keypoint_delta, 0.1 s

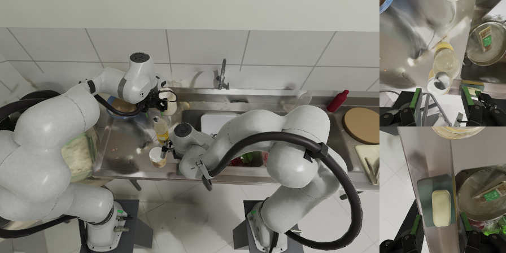R -38 1045 421, 0 100 0, 14 0 99, 62. L -186 849 598, -1 100 -1, 100 1 9, 65. Camera 1129, -2 85 53, 100 2 0

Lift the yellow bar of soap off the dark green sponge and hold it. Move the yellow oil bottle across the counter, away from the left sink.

R507508499499500496502500505 L499509499503500521502501479
